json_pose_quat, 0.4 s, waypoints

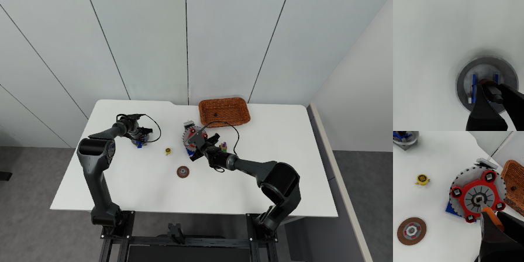R 339 -38 163, 64 25 -72, 62 -72 30, 16. L 429 292 61, 26 5 -96, 18 -98 0, 28. Camera -117 -13 1014, 52 -1 -85, 2 -100 2
{"right": {"position": [0.339, -0.038, 0.163], "rotation": [0.016, 0.850, 0.373, 0.372], "gripper": 0.016}, "left": {"position": [0.429, 0.292, 0.061], "rotation": [0.013, -0.987, -0.090, -0.133], "gripper": 0.028}}

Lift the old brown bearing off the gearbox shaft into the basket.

{"right": {"position": [0.326, -0.068, 0.166], "rotation": [0.008, 0.914, 0.285, 0.288], "gripper": 0.000}, "left": {"position": [0.429, 0.290, 0.076], "rotation": [0.013, -0.987, -0.090, -0.132], "gripper": 0.000}}
